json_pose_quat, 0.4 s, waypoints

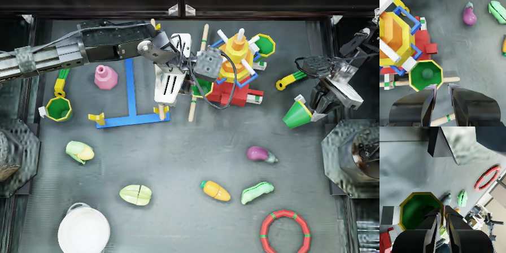R 95 -330 85, -59 42 -69, -81 -26 53, 3. L 137 -25 172, -8 -41 -91, -97 23 -2, 14. Camera -151 -21 908, 26 0 -97, 0 -100 0
{"right": {"position": [0.095, -0.330, 0.085], "rotation": [0.040, 0.691, -0.606, -0.392], "gripper": 0.003}, "left": {"position": [0.137, -0.025, 0.172], "rotation": [0.160, 0.603, -0.769, 0.141], "gripper": 0.014}}

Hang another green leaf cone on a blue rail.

{"right": {"position": [0.100, -0.330, 0.091], "rotation": [0.038, 0.692, -0.613, -0.381], "gripper": 0.000}, "left": {"position": [0.137, -0.025, 0.171], "rotation": [0.159, 0.604, -0.768, 0.140]}}
